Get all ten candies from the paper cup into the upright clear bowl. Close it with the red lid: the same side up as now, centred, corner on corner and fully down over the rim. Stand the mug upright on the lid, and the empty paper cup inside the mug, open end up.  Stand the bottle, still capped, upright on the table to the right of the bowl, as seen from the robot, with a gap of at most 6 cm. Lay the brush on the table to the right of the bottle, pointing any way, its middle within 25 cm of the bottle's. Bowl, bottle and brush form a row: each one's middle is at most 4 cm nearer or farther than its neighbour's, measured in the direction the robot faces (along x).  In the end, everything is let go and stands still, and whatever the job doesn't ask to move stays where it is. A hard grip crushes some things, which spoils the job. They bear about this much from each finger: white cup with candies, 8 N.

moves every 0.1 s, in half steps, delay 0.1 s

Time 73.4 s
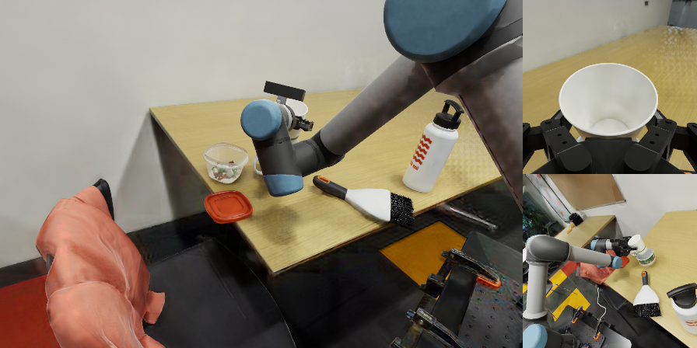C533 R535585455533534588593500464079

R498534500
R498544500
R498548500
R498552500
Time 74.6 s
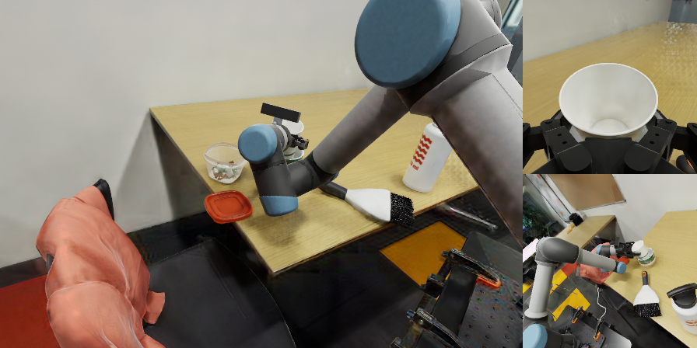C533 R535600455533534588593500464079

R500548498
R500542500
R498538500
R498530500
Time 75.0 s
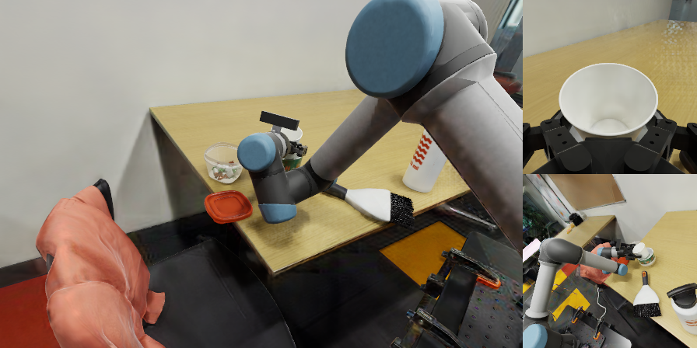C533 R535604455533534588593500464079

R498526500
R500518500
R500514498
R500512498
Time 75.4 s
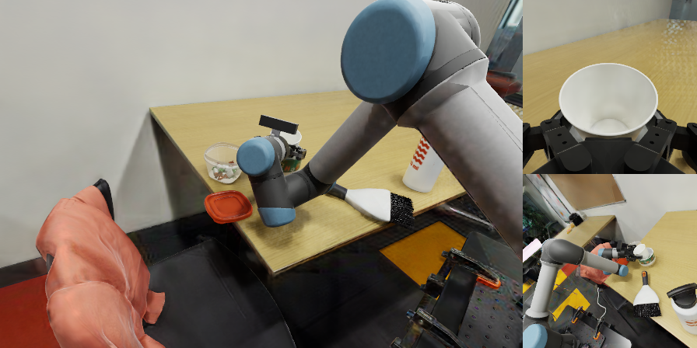C533 R535606455533534588593500464079

R500510498
R500508500
R500506500
R498504498500500500506
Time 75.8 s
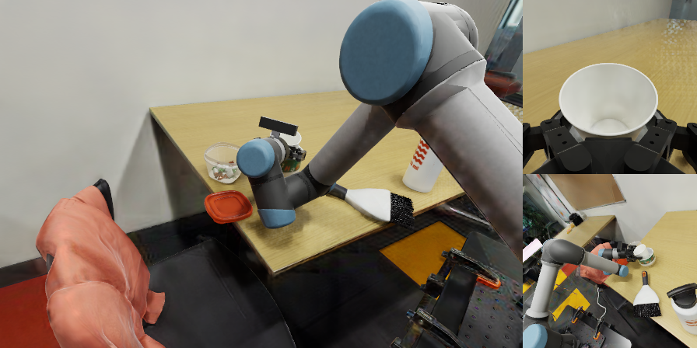C533 R535607455533534588593500464079

R497500496500500500506
R497500496500500500506
R498498498500500500506
R497498494
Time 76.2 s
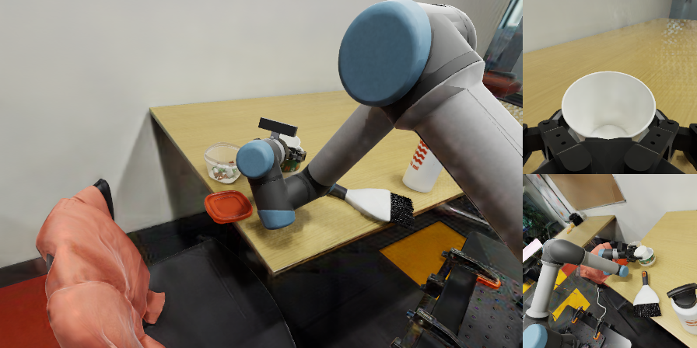C533 R535608455533534588593500464085

R497496490
R493496481
R490494473
R487492465
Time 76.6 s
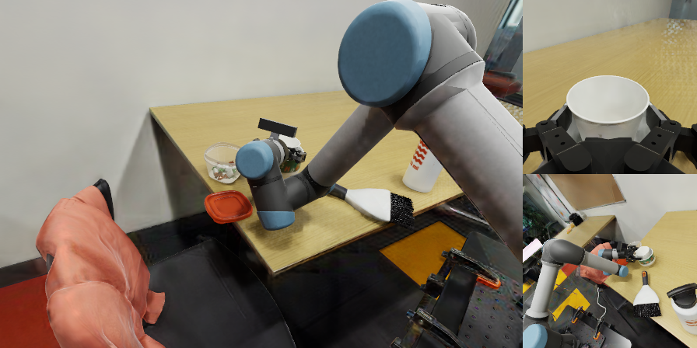C533 R534608453533534588593500464085

R485490462
R482488458
R482488458
R482488456
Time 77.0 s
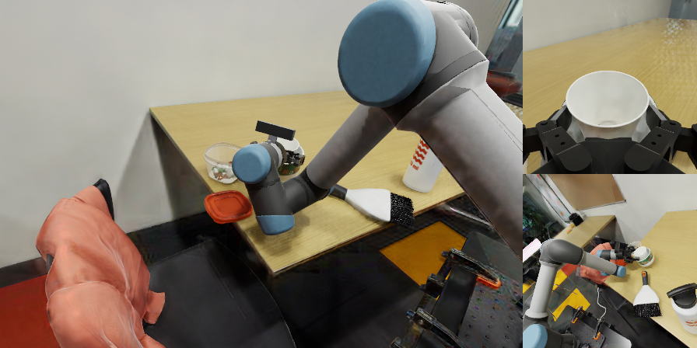C533 R533608449534535588593500464085

R482488456
R482484456
R484480458
R485464462
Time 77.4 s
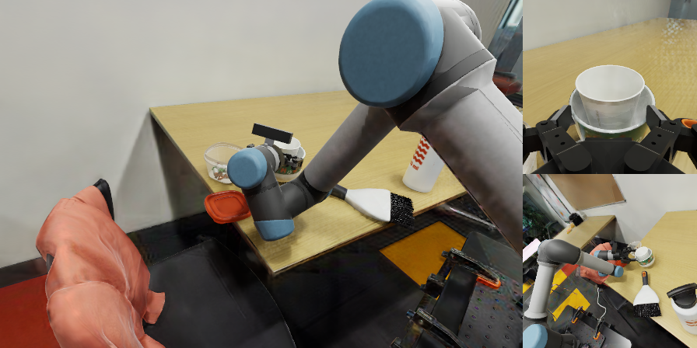C533 R531608444534535588593500464085

R487448465
R488432471
R491420477
R492406483
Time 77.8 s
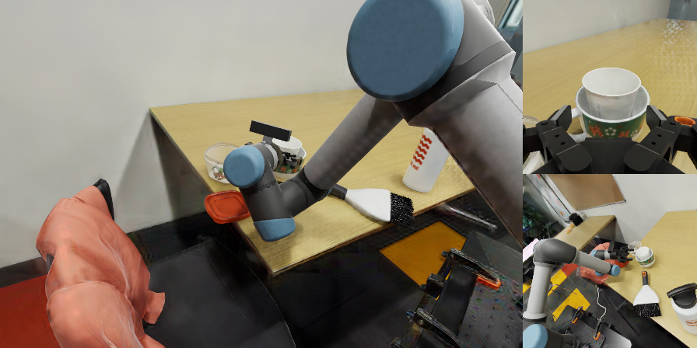C533 R529602440534535588593500464085

R494394487
R487390477492494501500
R480388468484490500500
R472394459476484501500
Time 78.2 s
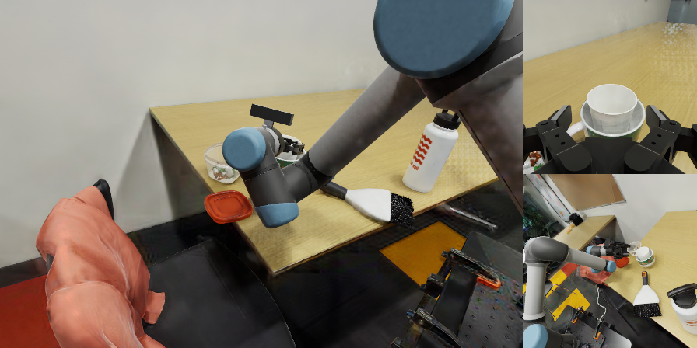C533 R528591438533536587594499465085

R467400452472482502500
R472418455476484503500
R477434461480486503500
R484454472486490502500
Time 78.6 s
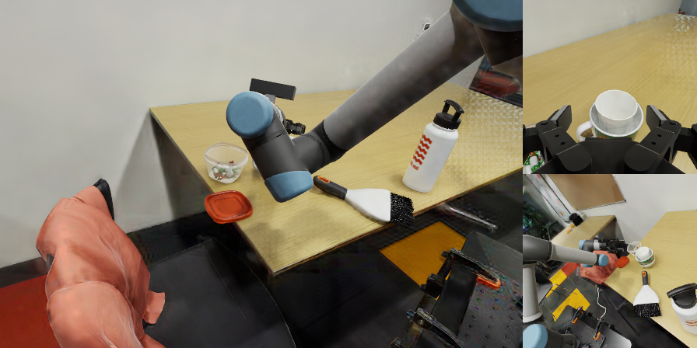C533 R524580433526545585596497472085

R492470483492494501500
R494480489
R499488494
R499490496
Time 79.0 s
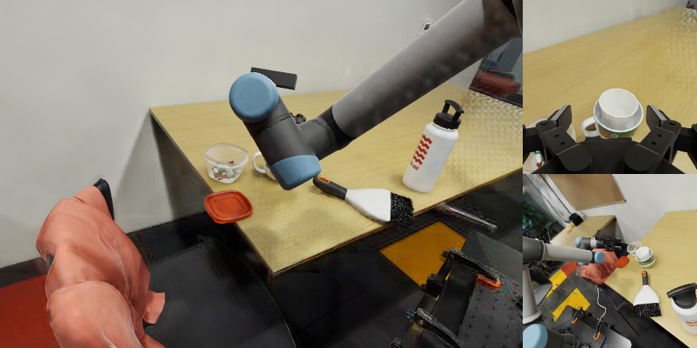C533 R523578431524548584597496474085

R499492496
R499492496
R500494498
hold
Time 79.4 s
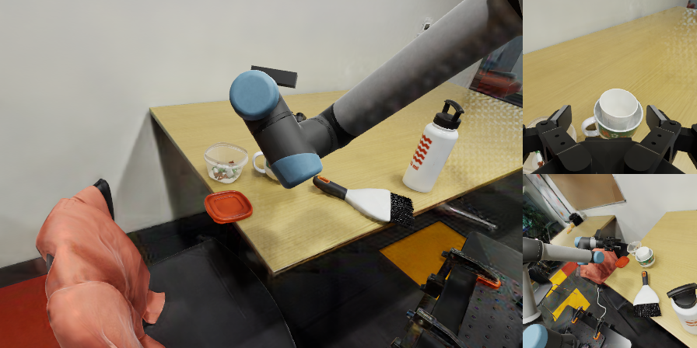C533 R523577431524548584597496475085

hold
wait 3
R498508502496498499500
R495526507487494496500
R488552514475486491500
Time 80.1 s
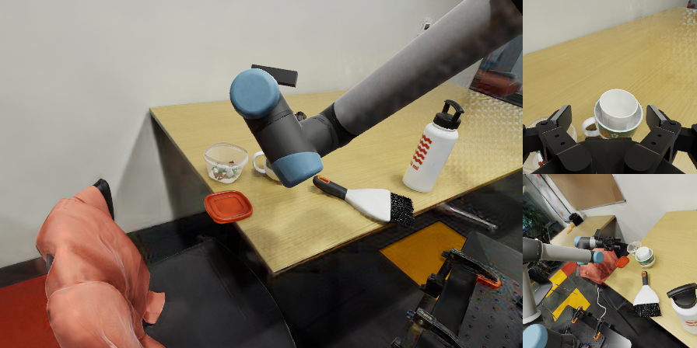C533 R523577431524549584597496475085

R482582520458476487500
R477610521441466483500
R474636516425456484500
R474654501413450485500
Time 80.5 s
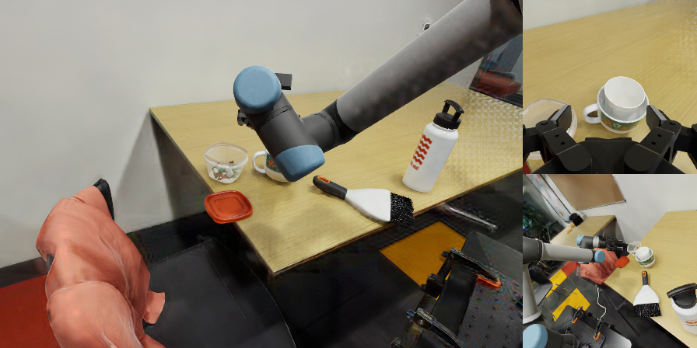C533 R520587433518563576598487487085

R476662485404444488500
R479658466399442497500
R481644448398442505500
R483622434401446513500
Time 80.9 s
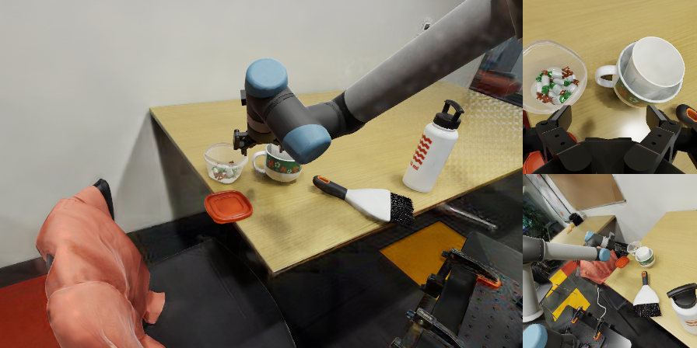C533 R517606431507588548597483517085

R484596427406450520500
R484570427415458525500
R483546434425466528500
R485528444439474528500
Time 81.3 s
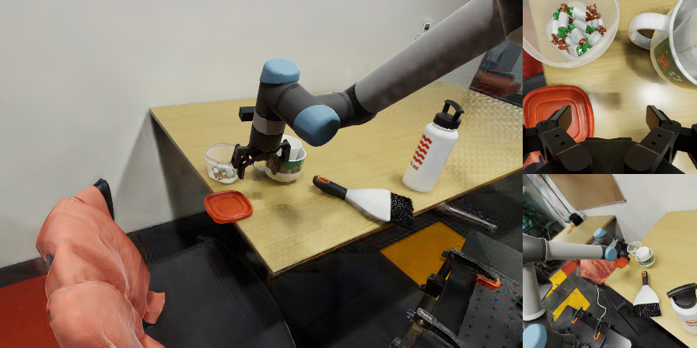C533 R515617422493599511592502539085

R489516459456482522500
R493510475472490516500
R496506488485494508500
R499506496493498505500
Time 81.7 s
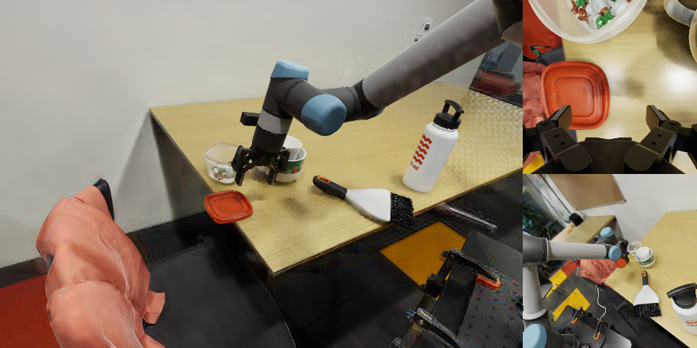C533 R514618417484598493588518544085

R500506500
R502506502
R502506502
R502504502
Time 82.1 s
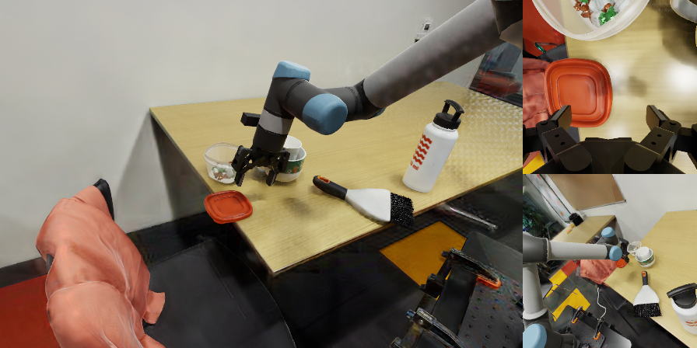C533 R514619417483598491588519544085

hold
hold
hold
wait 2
R496504499500500500460
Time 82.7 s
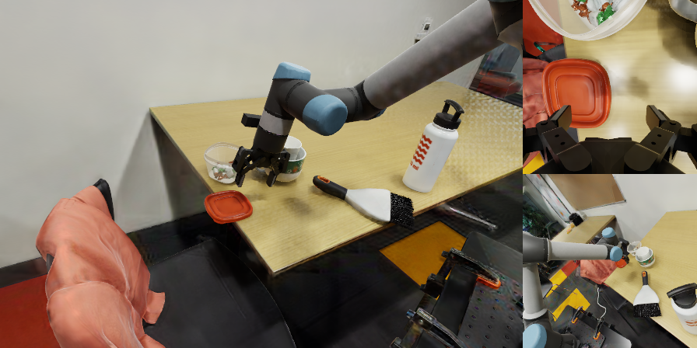C533 R514619417483598491588519544085

R494510497500500500460
R489522495500500500460
R487530496
R487538496500500500460
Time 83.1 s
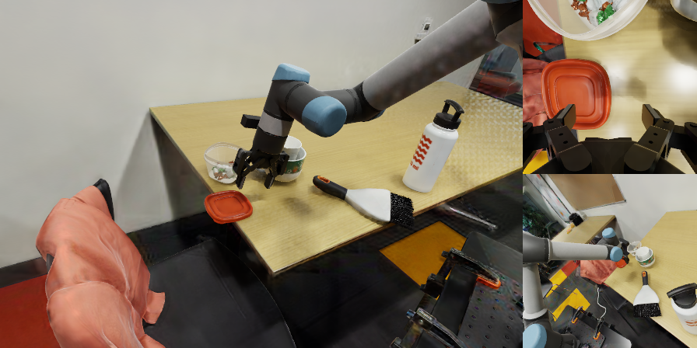C533 R513621417483598491588519544061

R487542496500500500467
R489540495500500500482
R491536495500500500483
R493528495500500500488
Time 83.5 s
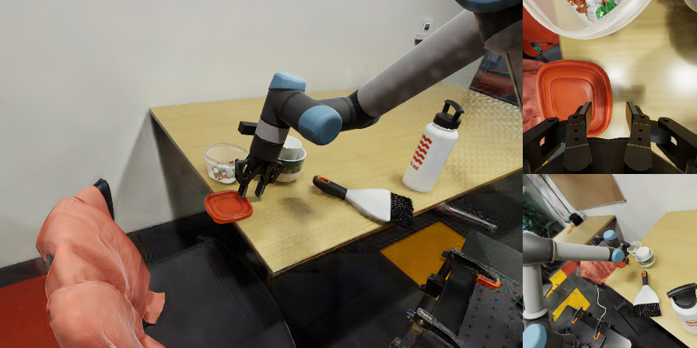C533 R512625416483598491588519544031

R494522497
R496514497
R496510497
R496504499
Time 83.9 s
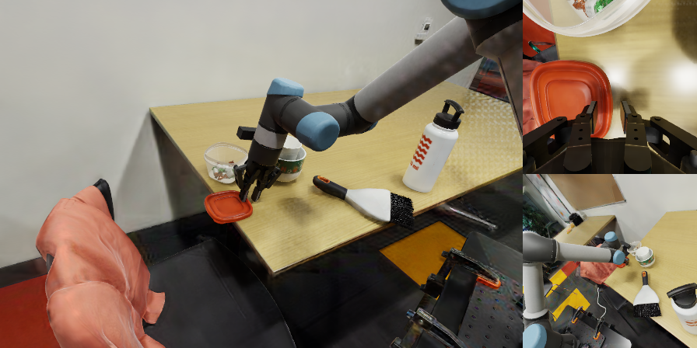C533 R512628416483598492588519544028

R498502498
hold
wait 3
R498502498500500500472
R498502498500500500472
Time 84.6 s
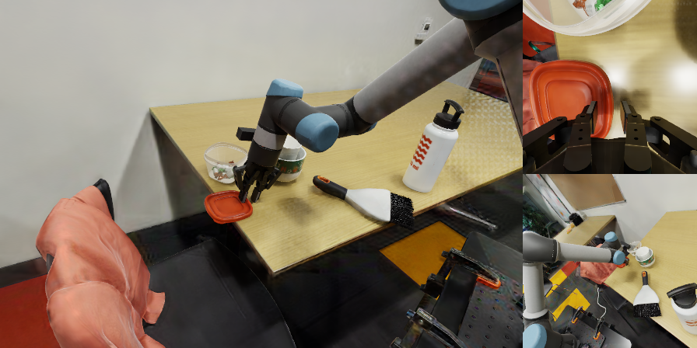C533 R511628416483598491588519544028

R498502500500500500472
hold
R507500505500500500481
R513498508500500500489
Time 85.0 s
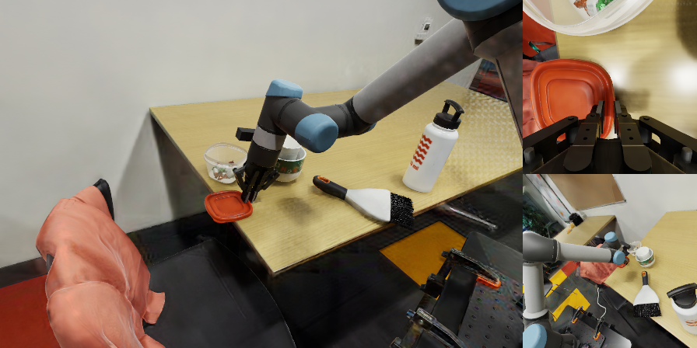C533 R511628416483598492588519544011

R524498513500500500490
R533496518500500500490
R539496523
R539496521
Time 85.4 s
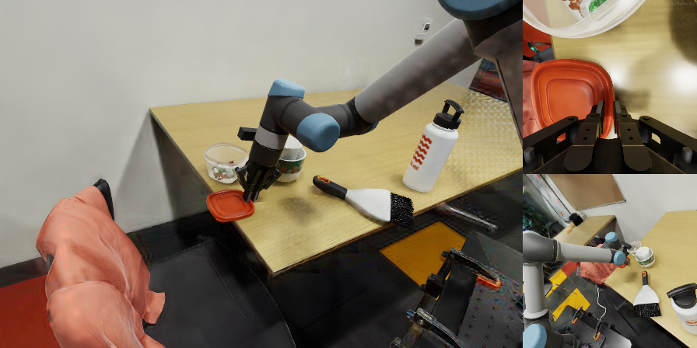C533 R513628417483598492588519544011

R537474519
R535452518
R523426509
R514406502500504500490
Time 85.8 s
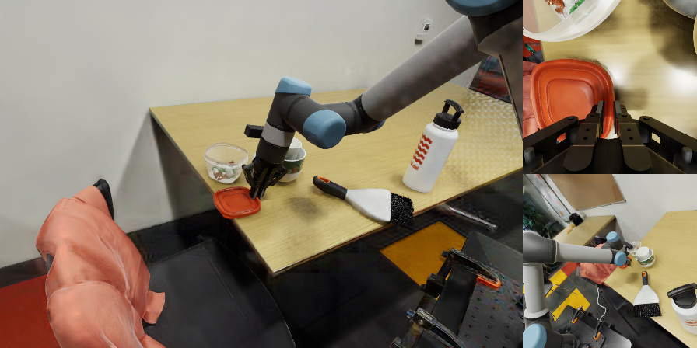C533 R517626420483598491588519544011

R500398484500514500490
R488396469500522500490
R481402460500528500490
R478410454500530500490
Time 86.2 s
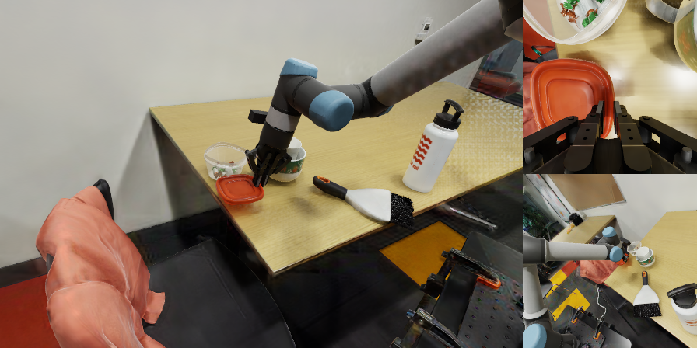C533 R517614418482598493590519539011

R481428460500526500490
R483442466500522500490
R491460477500514500490
R494474485500510500490
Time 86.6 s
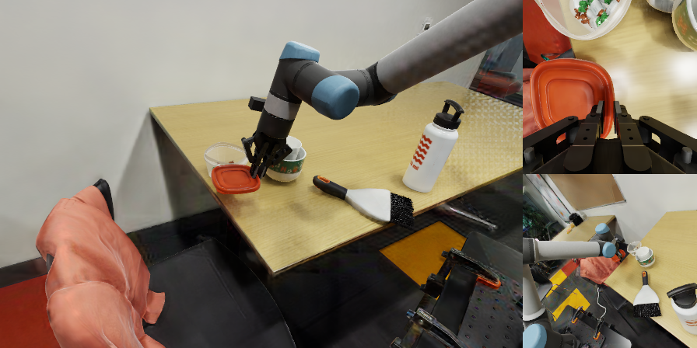C533 R514606414482598494594519529011

R499484490
R501490494
R501492496
R501494496
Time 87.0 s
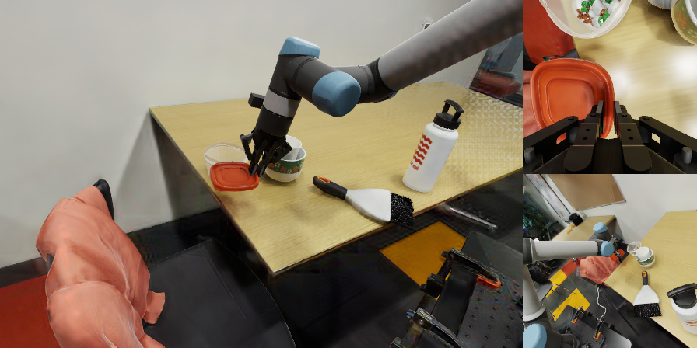C533 R514605413481598495594519527011

R502494498
R502496498
hold
hold
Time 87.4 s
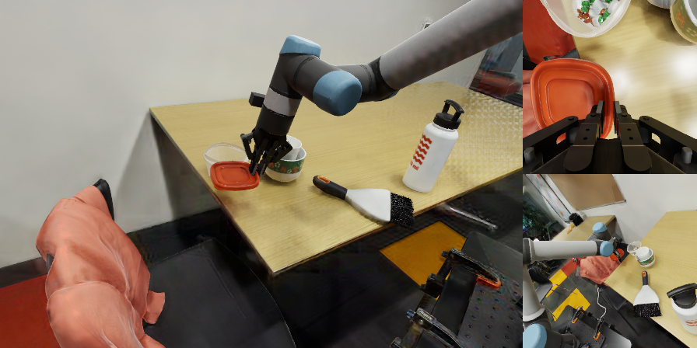C533 R514604412481598495595519526011

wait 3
R497502506500502500490
R490500517500510498490
R481500537500524498490
R467500557500540498490
R455500574500554498490
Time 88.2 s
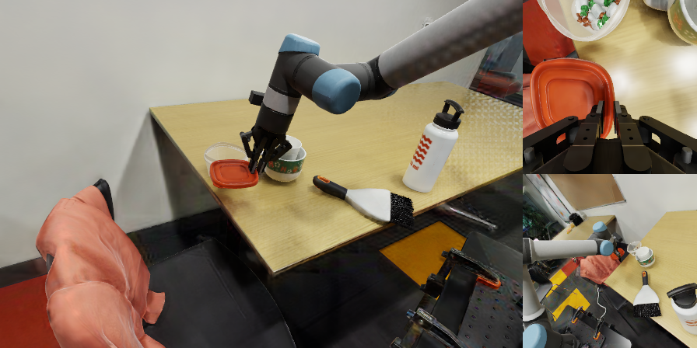C533 R513604415482598496596519521011

R447500590500566498490
R440500599500574498490
R439500601500576500490
R438500599500576500490
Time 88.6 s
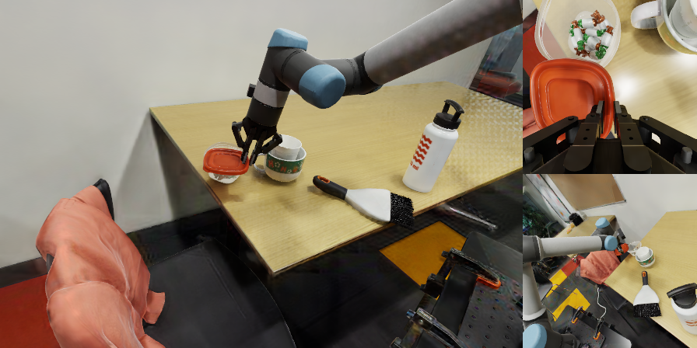C533 R506603426482598501598518494011

R443502590500570502490
R451502575500560502490
R463504557500546502490
R475504538500530502490
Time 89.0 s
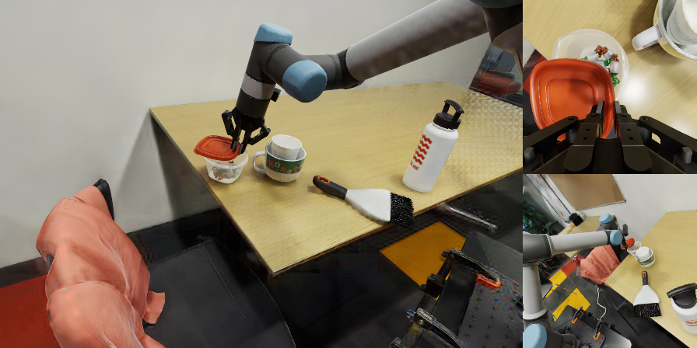C533 R500602436483598507592519467011

R485506522498518500490
R491506511498510500490
R495506505
R496506503
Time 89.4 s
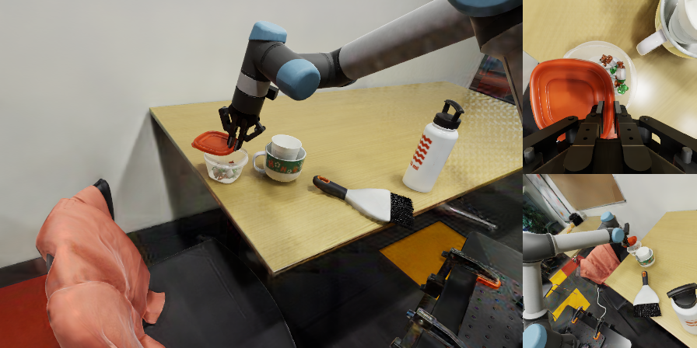C533 R498602439483598508590519460011

R498506500
R498506500
R500504500
hold
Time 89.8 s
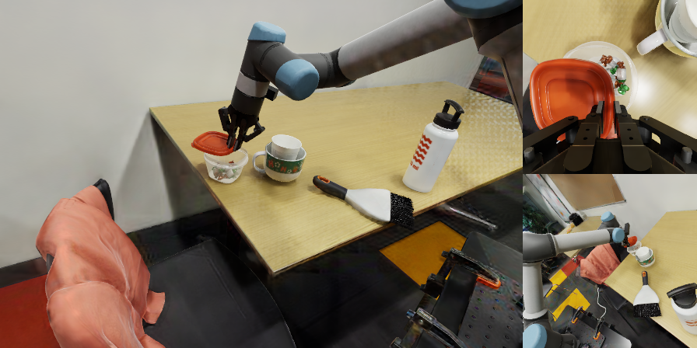C533 R498603439483598507589519459011

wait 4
R504502501
R508504503
R517506504
R523510505
R527510507
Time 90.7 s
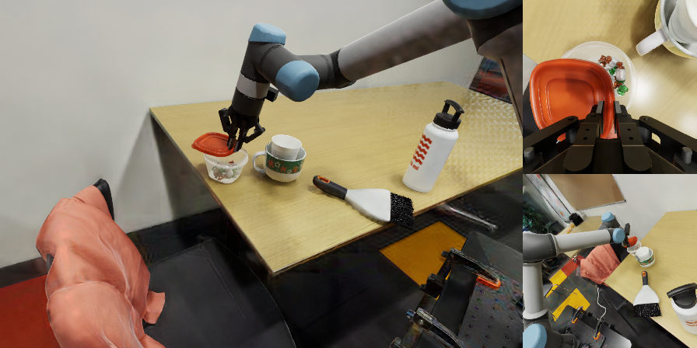C533 R499604439483598507589518459011

R531510508
R531510508
R531510508
R525512509
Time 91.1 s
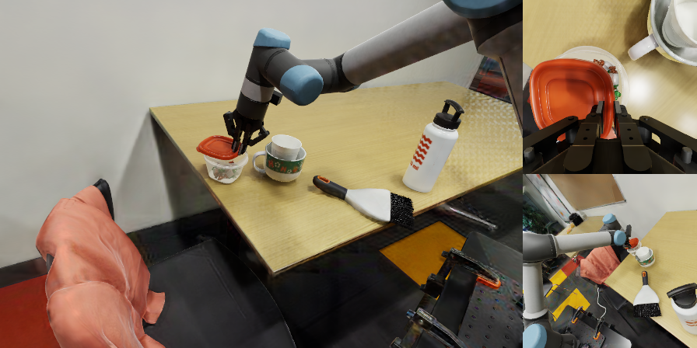C533 R502606439483598507590518459011

R521512507
R515514506
R511516505
R508518503
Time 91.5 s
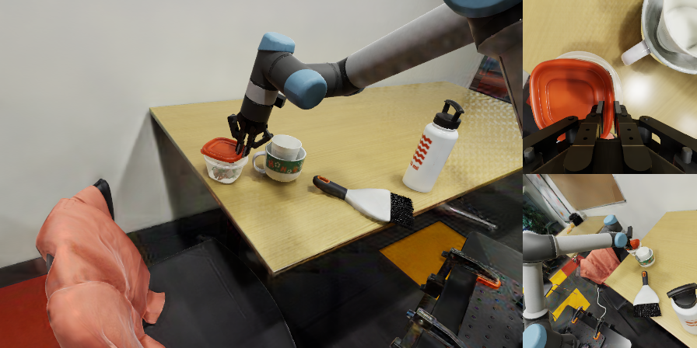C533 R504608440483598507589519459011

R506518501
R504516501
R504514501
R502510502
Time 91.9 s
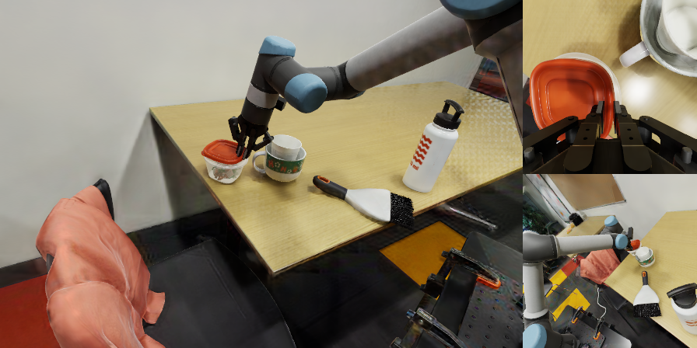C533 R505610440483598507589519459011

R502508502
R502506500
R502504500
R502504502
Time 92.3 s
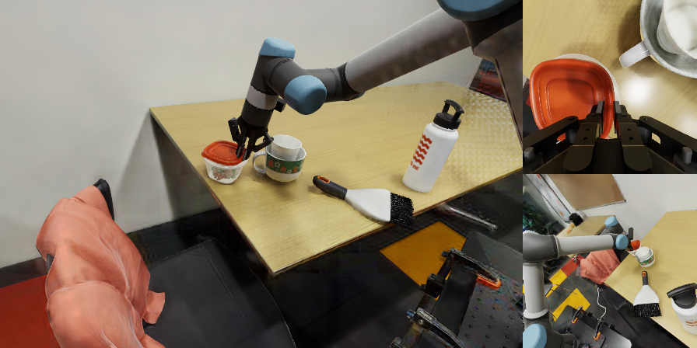C533 R505610440483598507589519459011

R502502502
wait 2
R502500500500502500518
R502498500500502500518
R502498500500502500518
R500496500500502500518
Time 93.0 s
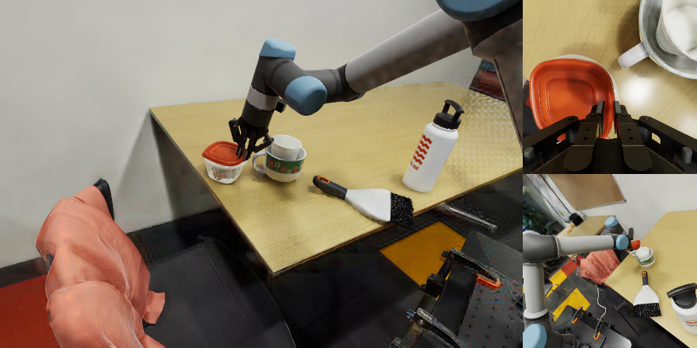C533 R505611440483598507589519459014

R502486498500500500514
R504476497
R508452497
R511432494
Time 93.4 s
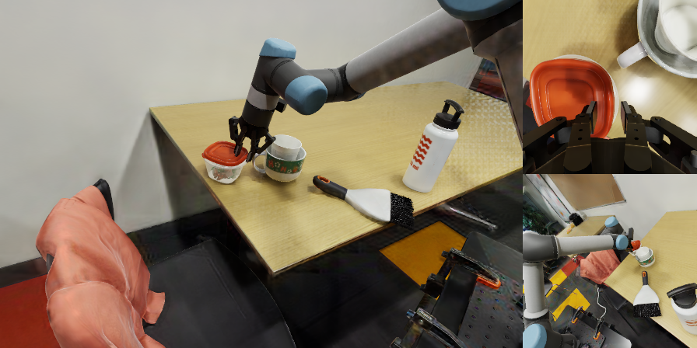C533 R506610440483598507589519459028

R511430494
R509432495
R508450497502500500510
R504466497502500500510
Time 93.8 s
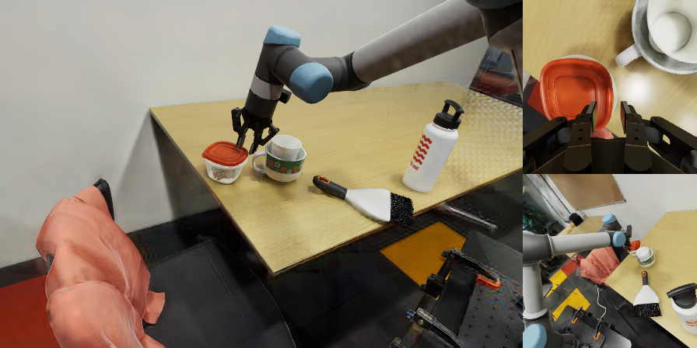C533 R507602439483598507589518458028

R502478500502500500510
R500486500500500500510
R500490500500500500505
R500492500
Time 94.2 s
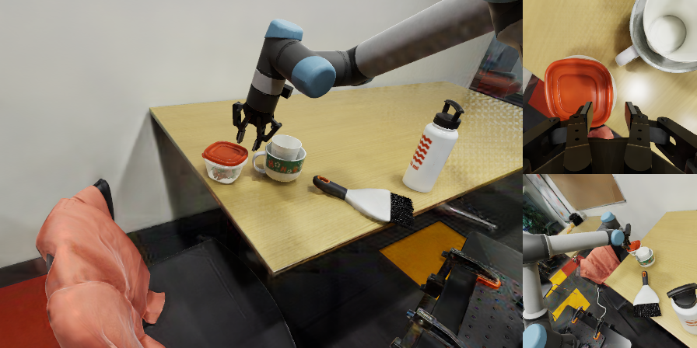C533 R507600439483598507589518458038

R498494500
R498496500
hold
hold
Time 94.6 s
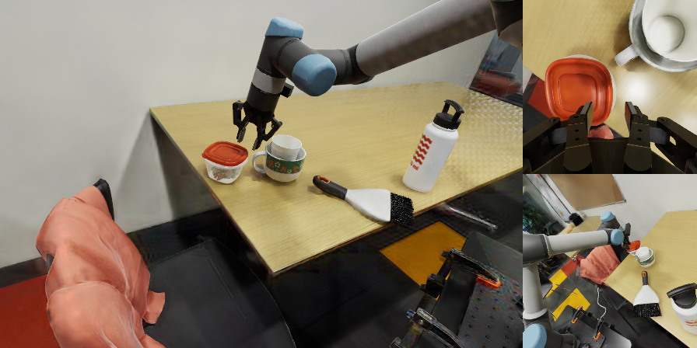C533 R507599439483598507589518458038

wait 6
R500502502500502500500
R503504506498510498500
R506508511495522495500
R511514519491534489500
R516520526488548483500
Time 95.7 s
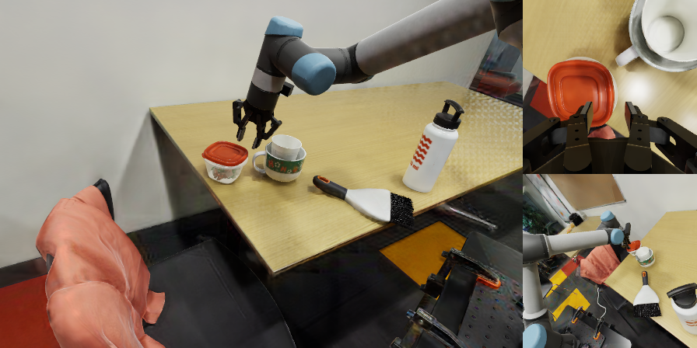C533 R507599440484598508587518453038

R518524530485562480500
R523526533485572476500
R527528537486580474500
R529526537488584469500
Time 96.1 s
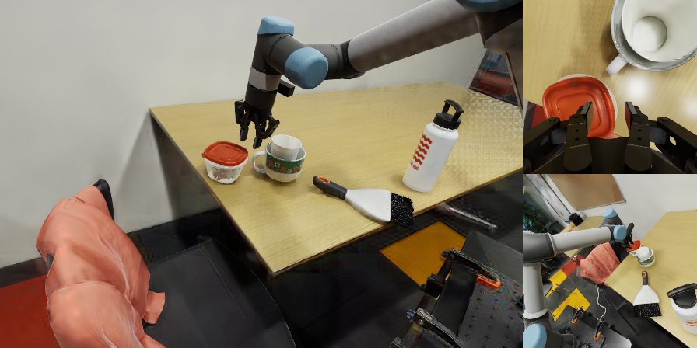C533 R509601444494600505573508432038

R531526536492586469500
R531522534494584467500
R532520530498580468500
R530518526500574470500
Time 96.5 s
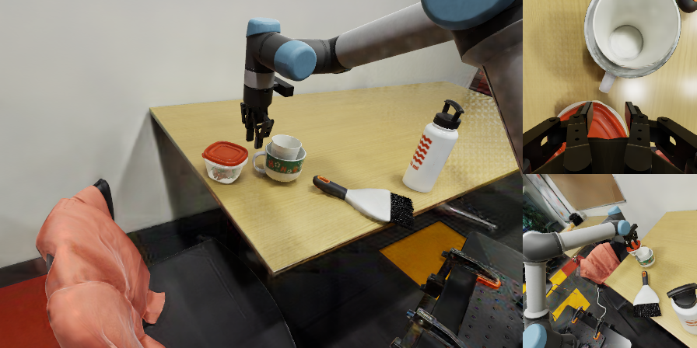C533 R513603449508600501544498410038

R527516523501564474500
R522512517501552478500
R518510512502538482500
R513510506500524488500
